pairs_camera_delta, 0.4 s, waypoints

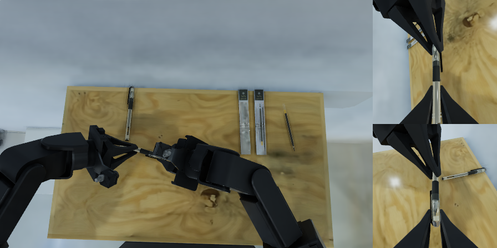R -50 74 707, -71 -7 70, 29 -93 21, 12. L -122 57 712, 81 -4 58, -23 89 39, 10. Camera 816, 0 -22 -98

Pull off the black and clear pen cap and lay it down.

R: position x=+53 y=+8 z=+3 rotation rx=+0.1 ry=-0.2 rz=+1.0 grip=-12 | L: position x=+1 y=+1 z=+0 rotation rx=+0.0 ry=-0.3 rz=+0.0 grip=-10
